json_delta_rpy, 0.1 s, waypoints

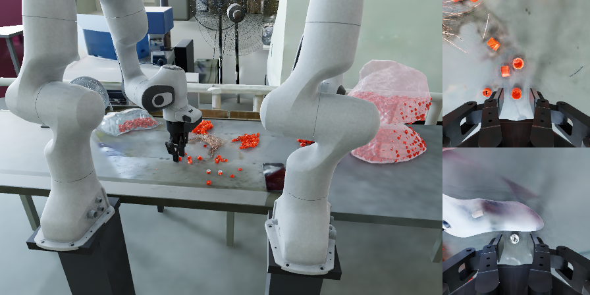R 390 -406 26, 0 0 -100, -96 27 -1, 36. L 331 101 24, 0 0 -100, -96 27 0, 36. Camera -701 -175 666, 86 10 -50, 12 -99 0

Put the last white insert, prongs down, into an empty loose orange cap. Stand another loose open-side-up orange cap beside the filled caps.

{"right": {"position": {"x": 2.2, "y": -0.9, "z": -1.5}, "rotation": {"roll": 0.0, "pitch": 0.1, "yaw": -0.1}}, "left": {"position": {"x": -0.8, "y": 0.3, "z": -0.5}, "rotation": {"roll": -0.2, "pitch": 0.2, "yaw": 0.5}}}
